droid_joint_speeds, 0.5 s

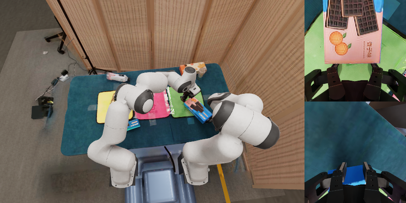R joints -3 -5 -31 -164 25 148 44, 273 -388 72, 1 32 -95, -57 78 26, 33. L joints -21 45 -29 -95 15 133 45, 461 -249 69, -12 -9 -99, -60 80 0, 52. Camera -144 24 1228, 46 0 -89, -3 -100 -2

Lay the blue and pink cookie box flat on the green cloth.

[0.11, 0.20, 0.15, 0.24, 0.15, -0.05, 0.03, 0.61, 0.08, 0.04, 0.06, 0.10, -0.04, -0.04, 0.07, 0.39]
